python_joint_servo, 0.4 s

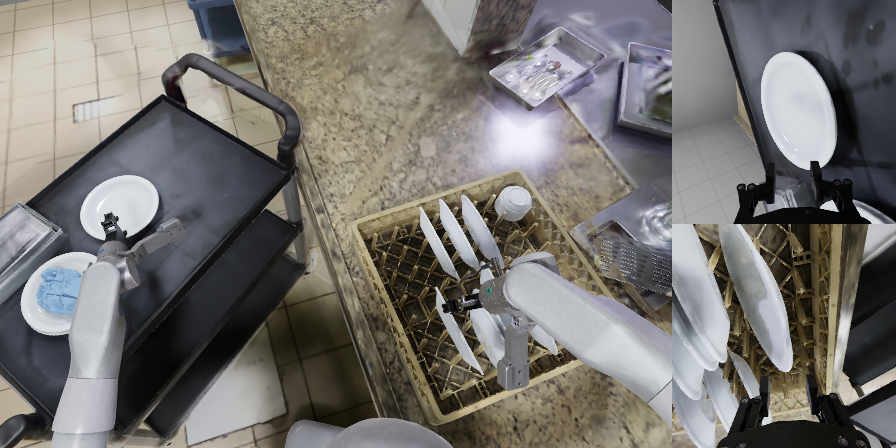R joints 142 38 -133 -107 -13 -53 34, 398 -115 250, 18 20 -96, -45 89 10, 34. L joints 5 58 -19 -92 39 29 -47, 457 662 158, 65 52 -56, -43 -35 -83, 33. Camera 92 61 1041, 48 10 -87, 21 -98 0
right.servo_j([2.484, 0.672, -2.329, -1.868, -0.227, -0.926, 0.599])
right.gripper.move(0.034)
left.servo_j([0.084, 1.004, -0.326, -1.614, 0.673, 0.499, -0.827])
left.gripper.move(0.033)

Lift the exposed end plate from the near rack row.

right.servo_j([2.455, 0.730, -2.285, -1.939, -0.248, -0.917, 0.662])
left.gripper.move(0.034)
